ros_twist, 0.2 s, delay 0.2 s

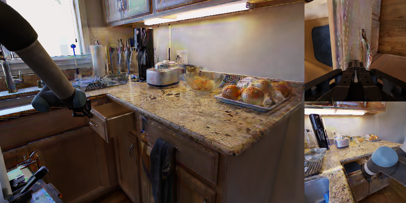R 577 423 -71, 56 -12 -82, -81 17 -57, 1. Camera 94 -483 316, 71 63 -31, 65 -76 -4

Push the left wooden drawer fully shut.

twist: {linear: {x: 0.174, y: -0.036, z: -0.005}, angular: {x: -0.10, y: -0.45, z: 0.01}}
gripper: {position: 0.000}
